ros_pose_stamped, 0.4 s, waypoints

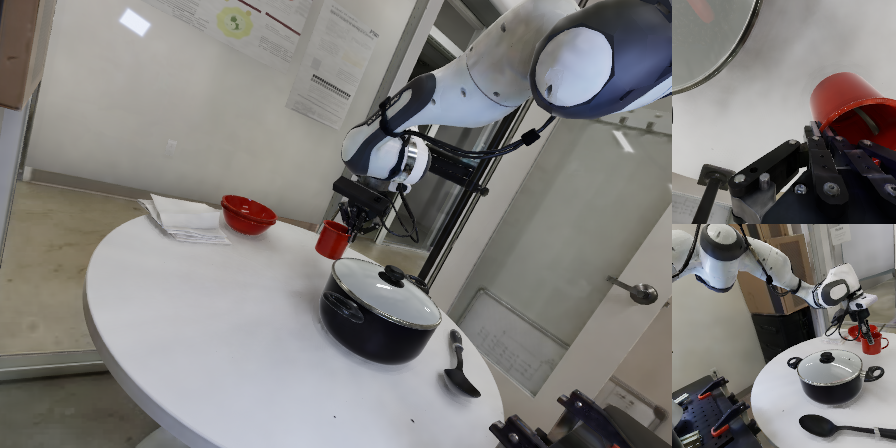R 773 -176 125, 15 -21 -97, 87 49 3, 5. Camera 142 458 369, 72 -65 -24, -53 -75 40
pose: {position: {x: 0.7729, y: -0.1758, z: 0.1250}, orientation: {x: 0.503, y: 0.855, z: -0.051, w: 0.118}}
gripper: {position: 0.0051}

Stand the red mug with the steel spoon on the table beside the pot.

pose: {position: {x: 0.7109, y: -0.0381, z: 0.1260}, orientation: {x: 0.503, y: 0.855, z: -0.046, w: 0.117}}
gripper: {position: 0.0000}
